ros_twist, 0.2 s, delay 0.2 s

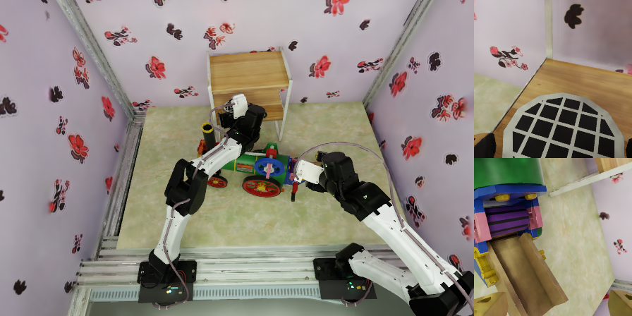R 277 -199 239, 77 13 -62, 63 -30 72, 60. L 553 66 219, 91 35 -24, 36 -93 0, 80. Camera -129 44 961, 53 1 -85, -1 -100 -2

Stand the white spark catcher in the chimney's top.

right_twist: {linear: {x: 0.000, y: 0.000, z: 0.000}, angular: {x: 0.00, y: 0.00, z: 0.00}}
right_gripper: {position: 0.061}
left_twist: {linear: {x: -0.010, y: -0.014, z: -0.015}, angular: {x: 0.03, y: -0.01, z: -0.04}}
left_gripper: {position: 0.080}
